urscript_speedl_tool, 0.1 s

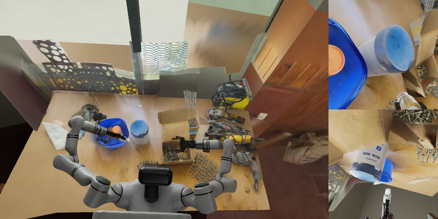R 90 1144 456, -94 32 13, -4 27 -96, 63. L -249 1191 513, 66 75 4, 74 -63 -23, 34. Camera 1419, 2 85 53, 100 -2 0

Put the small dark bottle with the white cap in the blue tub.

speedl(in_tool([0.000, -0.001, -0.005, 0.00, 0.00, 0.00]), a=5) # right
rq_move(1) # right
speedl(in_tool([0.027, -0.192, -0.057, 1.05, -0.18, -0.03]), a=5) # left
rq_move(255) # left
